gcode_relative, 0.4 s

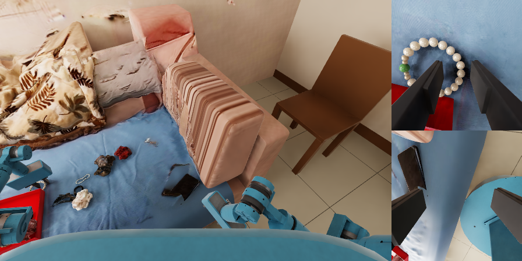R 310 -79 120, 32 18 -93, -68 -64 -36, 72. L 494 739 -4, 14 11 -98, 61 -80 -1, 31. Base. Camera 60 -1 859, 68 -1 -74, -1 -100 1

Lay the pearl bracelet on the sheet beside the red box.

T2 G91 G1 X2.5 Y0.0 Z-0.5 A0.1 B-0.1 C0.0 S0.0
